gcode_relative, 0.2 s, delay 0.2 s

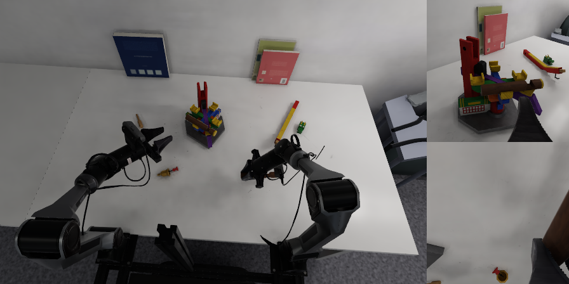R 261 -142 64, -4 50 -86, -100 -8 0, 22. L 312 146 240, 68 -71 -18, -72 -69 4, 40. Camera -125 -22 948, 51 1 -86, 5 -100 2

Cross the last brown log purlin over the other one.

T1 G91 G1 X-0.4 Y-0.3 Z0.2 A0.0 B0.0 C0.0 S0.0
T2 G91 G1 X0.0 Y0.0 Z0.0 A0.0 B0.0 C0.0 S40.8
